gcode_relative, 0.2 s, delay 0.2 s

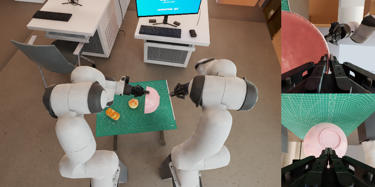R 437 -227 184, -7 88 -47, -100 -8 1, 1. L 440 -46 224, -15 -97 -18, 0 -18 98, 5. Camera -94 14 1134, 50 -2 -86, -6 -100 -2

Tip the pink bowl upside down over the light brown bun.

T1 G91 G1 X-6.6 Y10.3 Z-8.8 A0.0 B0.0 C0.0 S0.0
T2 G91 G1 X2.0 Y5.6 Z-5.5 A-2.8 B0.3 C0.0 S0.0
